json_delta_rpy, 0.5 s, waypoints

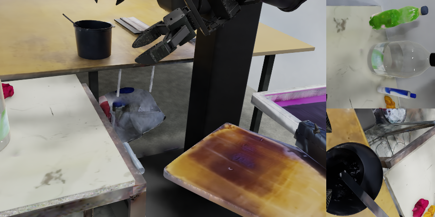R 112 -380 193, 34 55 -76, 86 -51 2, 81. L 272 333 232, 79 -24 -57, -29 -96 1, 95. Camera 540 1064 524, -40 -79 -47, -91 42 6

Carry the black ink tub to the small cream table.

{"right": {"position": {"x": 1.1, "y": 69.7, "z": -78.0}, "rotation": {"roll": 0.6, "pitch": 1.1, "yaw": 0.5}, "grip": 0.44}}
